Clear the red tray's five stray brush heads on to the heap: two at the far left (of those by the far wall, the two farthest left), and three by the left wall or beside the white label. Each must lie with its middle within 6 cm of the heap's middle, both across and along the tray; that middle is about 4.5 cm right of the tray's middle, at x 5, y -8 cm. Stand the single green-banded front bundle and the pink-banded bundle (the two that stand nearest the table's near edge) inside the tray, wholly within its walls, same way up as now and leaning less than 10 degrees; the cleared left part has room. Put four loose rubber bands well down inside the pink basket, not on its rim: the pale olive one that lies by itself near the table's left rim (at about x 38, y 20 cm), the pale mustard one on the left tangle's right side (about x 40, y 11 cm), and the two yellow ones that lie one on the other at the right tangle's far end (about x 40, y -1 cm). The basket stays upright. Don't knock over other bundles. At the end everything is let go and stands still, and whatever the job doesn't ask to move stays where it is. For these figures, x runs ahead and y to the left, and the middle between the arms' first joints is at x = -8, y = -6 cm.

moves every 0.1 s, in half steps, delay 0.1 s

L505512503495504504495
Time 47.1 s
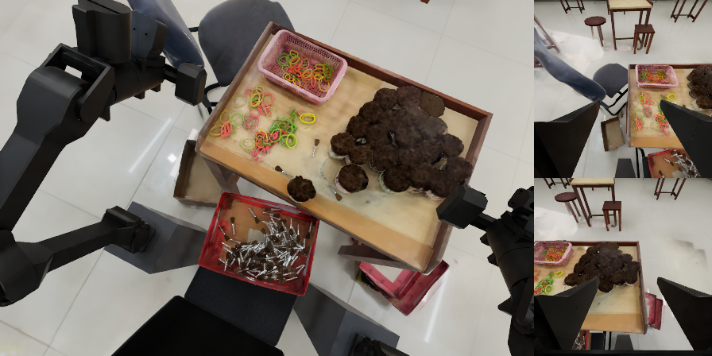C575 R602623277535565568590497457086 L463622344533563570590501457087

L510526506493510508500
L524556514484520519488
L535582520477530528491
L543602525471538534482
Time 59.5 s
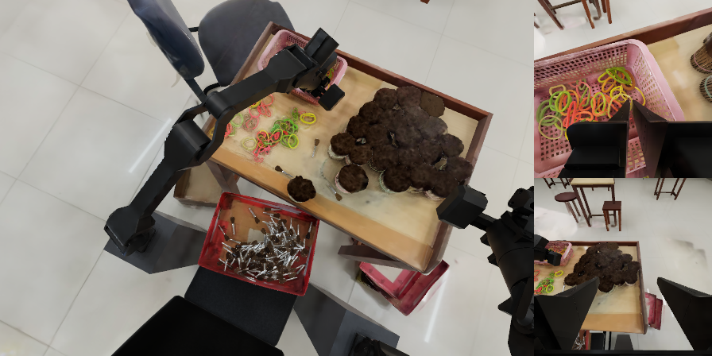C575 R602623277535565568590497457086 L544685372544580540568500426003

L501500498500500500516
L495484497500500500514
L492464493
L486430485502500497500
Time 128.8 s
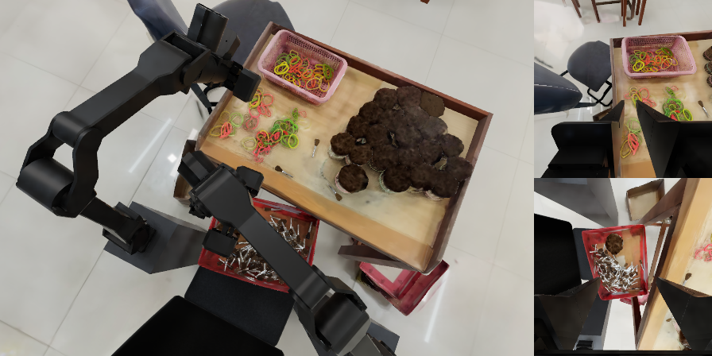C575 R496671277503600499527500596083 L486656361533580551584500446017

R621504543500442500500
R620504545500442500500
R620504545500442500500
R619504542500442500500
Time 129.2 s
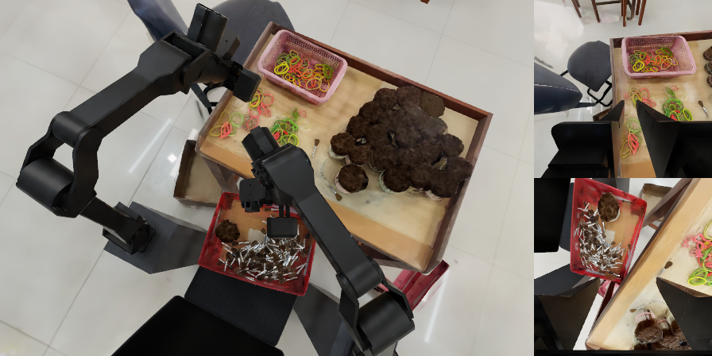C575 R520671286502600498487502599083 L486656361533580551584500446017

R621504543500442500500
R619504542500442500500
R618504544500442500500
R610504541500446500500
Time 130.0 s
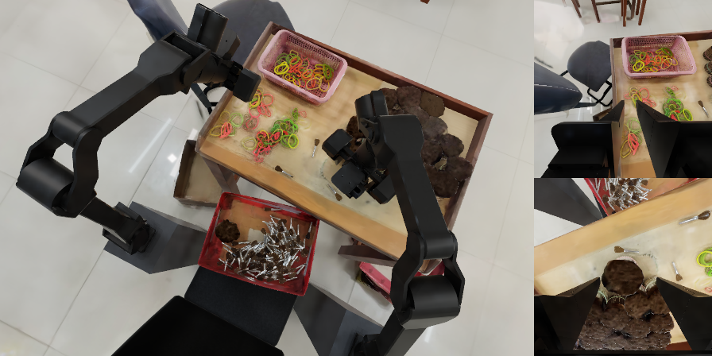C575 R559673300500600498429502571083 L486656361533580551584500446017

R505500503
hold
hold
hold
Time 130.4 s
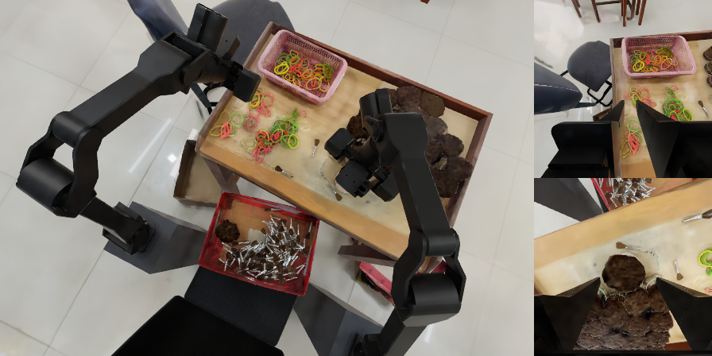C575 R560673301500600498428502569083 L486656361533580551584500446017

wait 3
R505516496
R507532492
R507548492
R503554495
R501542498
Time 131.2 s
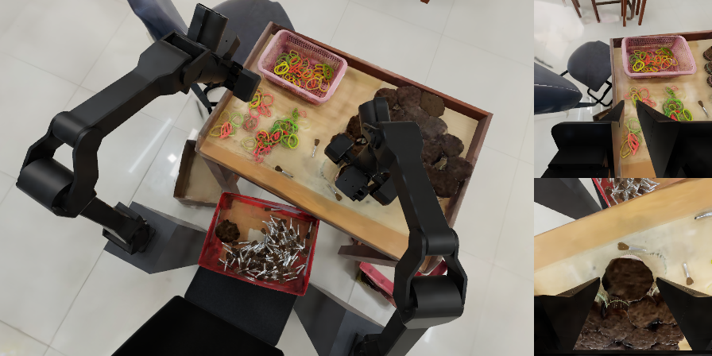C575 R561681299500600498428502570083 L486656361533580551584500446017

R500528500
R500514500500500500467
R498506499500500500467
R500500500500500500481
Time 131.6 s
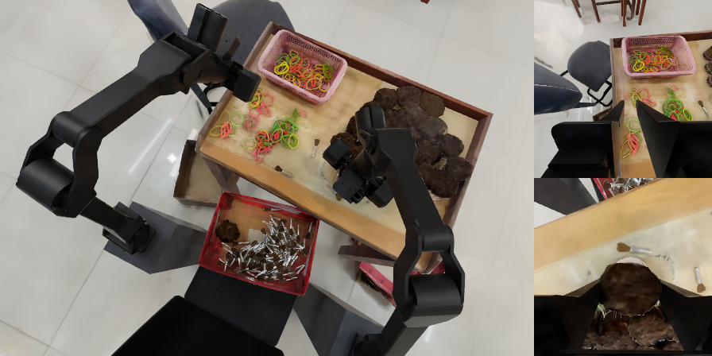C575 R561685299500600498428502569059 L486656361533580551584500446017

R501500498500500500492
R498488499500500500492
R494476499500500500492
R473460495
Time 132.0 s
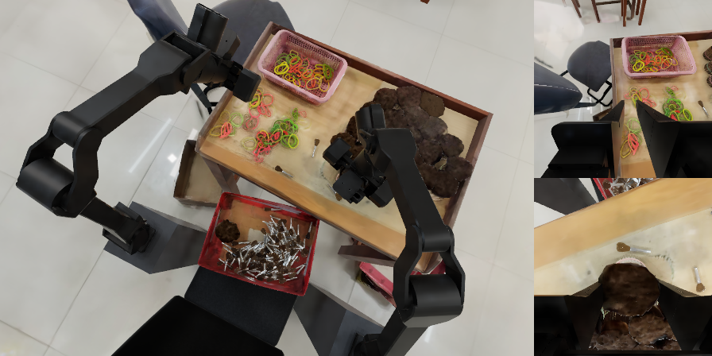C575 R561684299500600498428502569058 L486656361533580551584500446017

R456448488
R423462481
R404482474
R388498469
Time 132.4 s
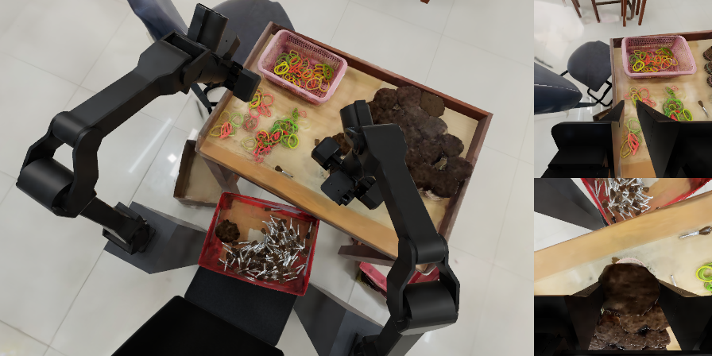C575 R547676295501600498428502569058 L486656361533580551584500446017

R386498468
R385500467
R384498469
R382504468
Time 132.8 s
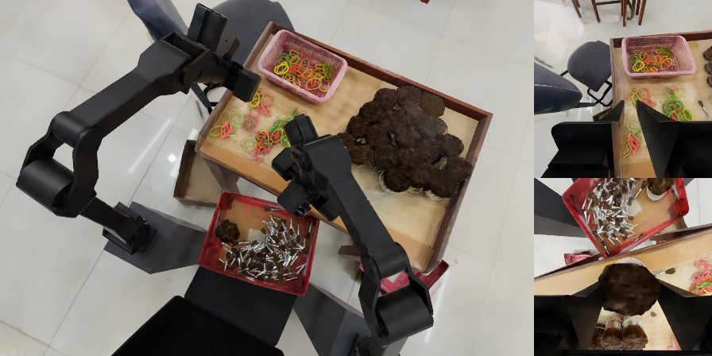C575 R524676289501600498428502569058 L486656361533580551584500446017

R382514468
R386546468
R389574472
R415602475
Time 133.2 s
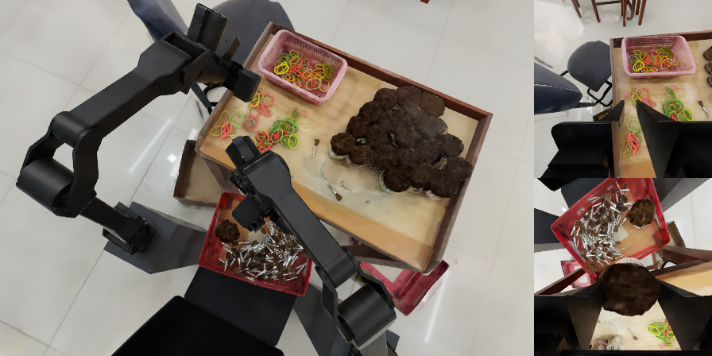C575 R502685282502600499428503569058 L486656361533580551584500446017

R438614482
R470620492
R489620498
R500602500
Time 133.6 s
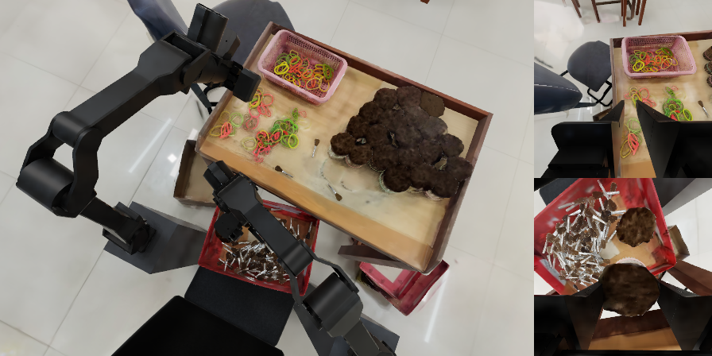C575 R494709279502600499428503569058 L486656361533580551584500446017

R500584500
R499556502
R500538500
R499520502
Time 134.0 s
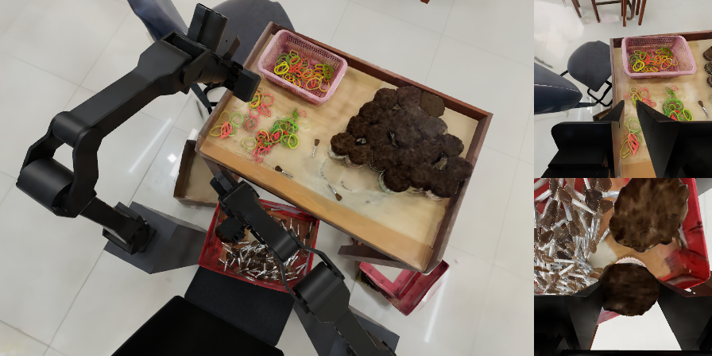C575 R494721279502600499428503569058 L486656361533580551584500446017

R500514500
R499506502
hold
hold
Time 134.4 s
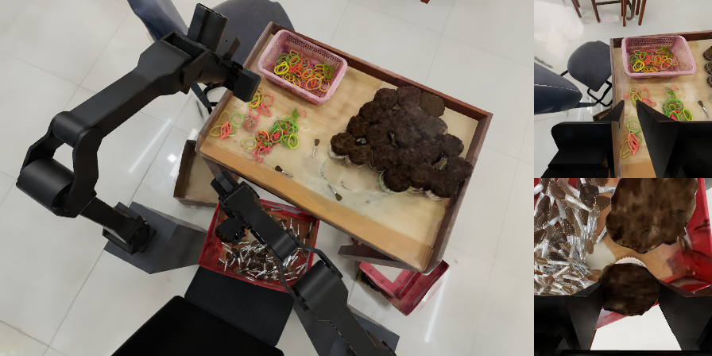C575 R494723279502600499428502569058 L486656361533580551584500446017

R503504499
R503504499
R502504497
hold
hold
R503504499
R503504499
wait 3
R501502498500500500526
R501502498500500500526
R501502498498500499518
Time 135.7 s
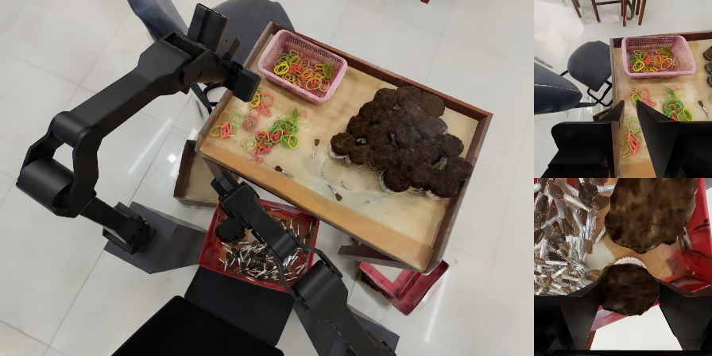C575 R494723279502600499428502569086 L486656361533580551584500446017

hold
R500480500
R499462502
R501430498
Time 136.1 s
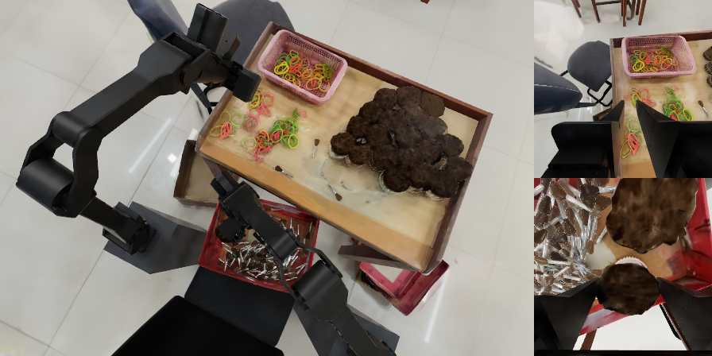C575 R494720279502600499428502569083 L486656361533580551584500446017

R502406497
R514408485
R523424472
R541434454
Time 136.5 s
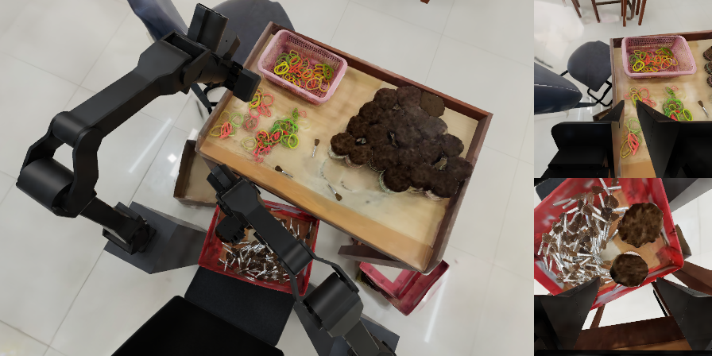C575 R496703277502600499428502569083 L486656361533580551584500446017

R550430443
R553434441
R550438443
R536456458
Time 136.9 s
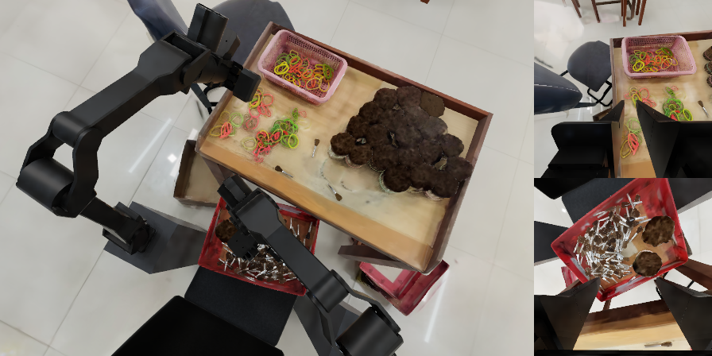C575 R506689266502600499428502570083 L486656361533580551584500446017

R522472474
R511488490
R505496496
R500498500
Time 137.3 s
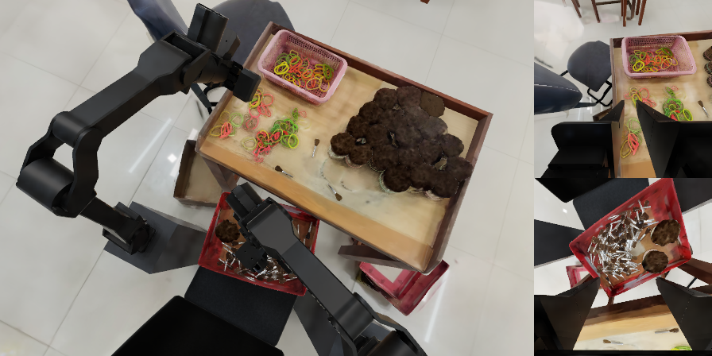C575 R509686263502600499428502570083 L486656361533580551584500446017

hold
hold
hold
hold
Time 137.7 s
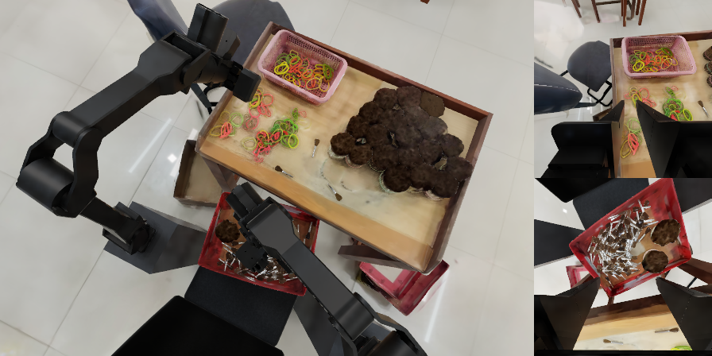C575 R509686263502600499428502570083 L486656361533580551584500446017

hold
hold
hold
hold
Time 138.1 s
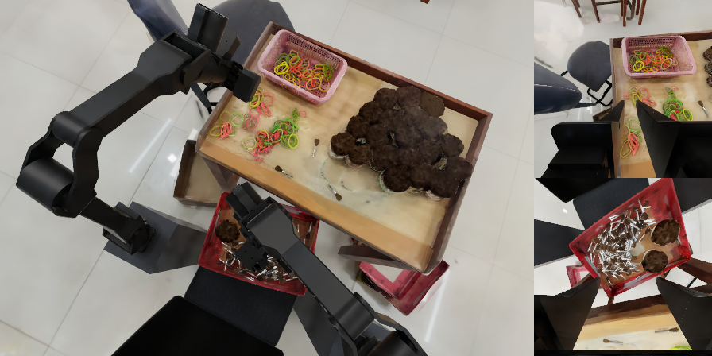C575 R509686263502600499428502570083 L486656361533580551584500446017

hold
hold
hold
hold
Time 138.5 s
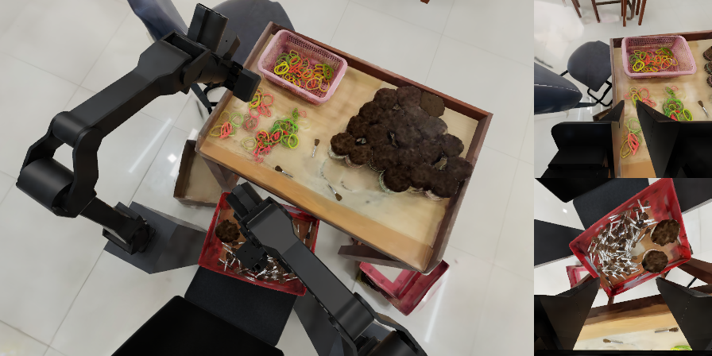C575 R509686263502600499428502570083 L486656361533580551584499446017

hold
hold
hold
hold
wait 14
done
